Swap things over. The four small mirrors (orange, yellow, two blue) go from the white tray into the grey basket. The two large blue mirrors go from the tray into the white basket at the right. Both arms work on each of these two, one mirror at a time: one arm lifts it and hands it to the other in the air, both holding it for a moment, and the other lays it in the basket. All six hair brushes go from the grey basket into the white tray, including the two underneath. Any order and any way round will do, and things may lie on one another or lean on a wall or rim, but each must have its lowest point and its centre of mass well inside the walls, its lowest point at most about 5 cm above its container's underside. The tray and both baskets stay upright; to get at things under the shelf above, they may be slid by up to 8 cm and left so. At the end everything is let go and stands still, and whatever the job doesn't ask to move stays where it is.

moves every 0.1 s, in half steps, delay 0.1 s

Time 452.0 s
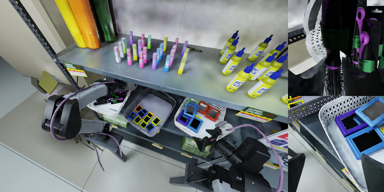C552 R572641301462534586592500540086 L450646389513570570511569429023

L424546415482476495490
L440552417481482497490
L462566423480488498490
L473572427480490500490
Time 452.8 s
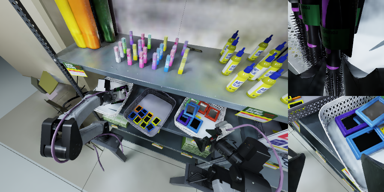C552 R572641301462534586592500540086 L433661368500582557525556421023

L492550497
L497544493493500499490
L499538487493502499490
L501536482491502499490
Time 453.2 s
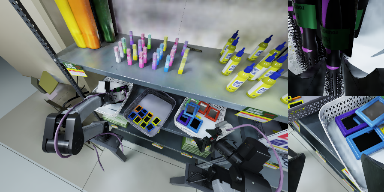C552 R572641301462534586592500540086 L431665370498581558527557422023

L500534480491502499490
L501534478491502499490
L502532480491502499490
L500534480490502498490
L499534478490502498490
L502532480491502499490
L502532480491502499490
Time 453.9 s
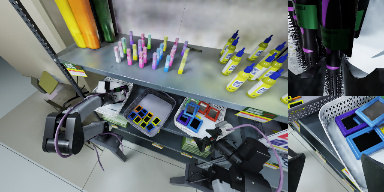C552 R572641301462534586592500540086 L431665370498581559527557422023

L501534478491502499490
L501534478491502499490
L501534478490502498490
L501534478490502498490
L501534478490502498490
L501534478490502498490
L501534478490502498490
L502532480490502498490
L502532480490502498490
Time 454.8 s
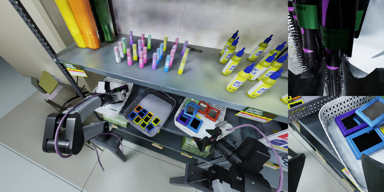C552 R572641301462534586592500540086 L431665370499581559526557422023

L502532480490502498517
L502530480490500498517
L502528480491500499515
L503518488
L503510492
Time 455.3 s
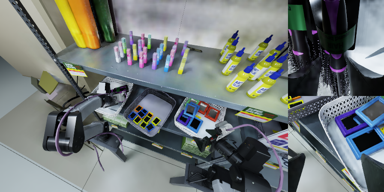C552 R572641301462534586592500540086 L431668369499583556526554420039

L501510493
L501510493
L501510493
L503486497502500499500
L505460502509500501500
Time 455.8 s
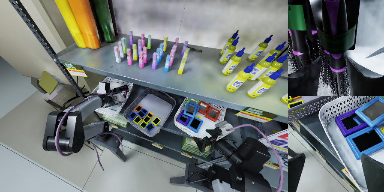C552 R572641301462534586592500540086 L431668368499583555526554420039

L511442500513498494500
L514426503518496490500
L517436504517490479500
L520450507519488468500
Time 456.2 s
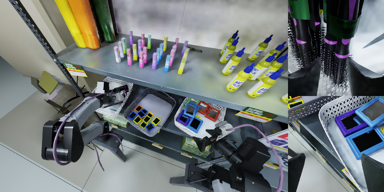C552 R572641301462534586592500540086 L431662366499582557528555421039

L521464504519486457508
L522470499519484453508
L521474498518486451508
L521480493515486448500
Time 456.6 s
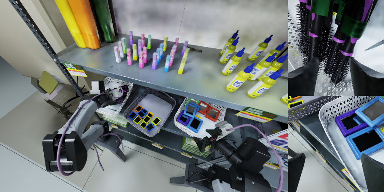C552 R572641301462534586592500540086 L432656366508575566545556431047

L519486489512488447506
L522490486510490448500
L522492486509492446506
L522492486509494446500
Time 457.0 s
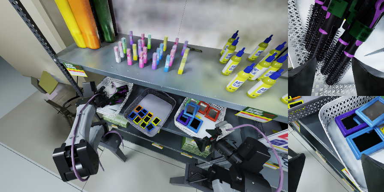C552 R572641301462534586592500540086 L431651365516565574564550442054

L522488486511494445506
L523484488512496447500
L523480488514496446500
L523478488514496446500
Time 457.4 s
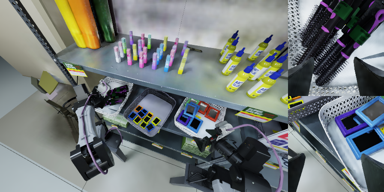C552 R572641301462534586592500540086 L430649363523556580580536452060

L523474488514496446500
L523474488515496448500
L521470489515496450500
L521470489516496452500
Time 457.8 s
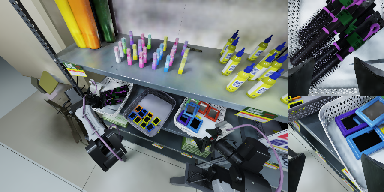C552 R572641301462534586592500540086 L429645361528544585590518461060

L521474493514498461500
L520478496513502468500
L521486498508504477500
L517492499506504484500
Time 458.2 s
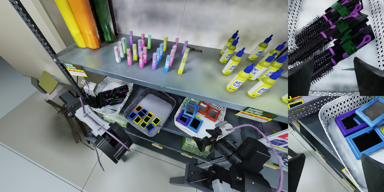C552 R572641301462534586592500540086 L429642360531535589594505466060

L514496498504504489500
L511500500503504492500
L510500498502504495500
L510502498502504495500
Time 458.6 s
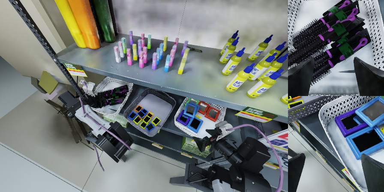C552 R572641301462534586592500540086 L430641360532532589594502465060

L508502499500504496500
L508502499
L506502499
L507500501
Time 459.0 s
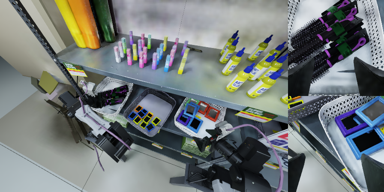C552 R572641301462534586592500540086 L431641360533532589594501465060

L507500501
L506500499
L506500499
L507500501
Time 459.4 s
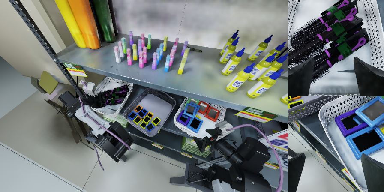C552 R572641301462534586592500540086 L431641360533532589594501465060

L507500501
L506500499
L506500499
L505500502
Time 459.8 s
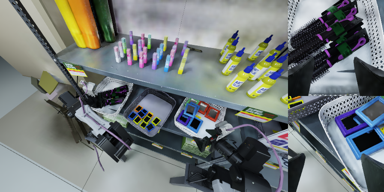C552 R572641301462534586592500540086 L431641360533532589594501465060

L505500502
L506500499
L506500499
L507500501
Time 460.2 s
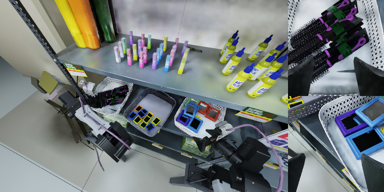C552 R572641301462534586592500540086 L431641360533532589594501465060

L505500502
L506500499
L506500499
L505500502
L505500502
L507500501
L507500501
L504500500
L504500500
L505500502
L507498501
L507500501
L506500499
L506498499
L507498501
done
